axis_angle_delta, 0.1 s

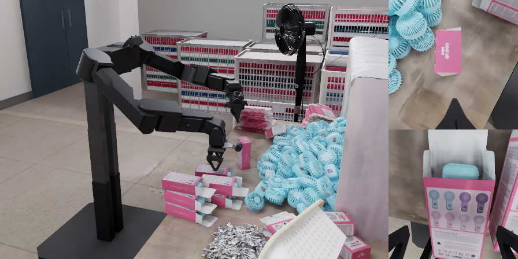R 530 -127 130, -4 17 -98, 12 -98 -18, 92. L 533 213 213, 28 -49 -83, -85 -53 2, 0. Camera 978 -1671 866, -32 88 -34, 94 34 0

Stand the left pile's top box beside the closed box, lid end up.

right position: -0.1 0.0 -0.3; rotation: -0.04 0.92 -0.38 0.2; gripper: 9.1
left position: 0.0 0.0 0.0
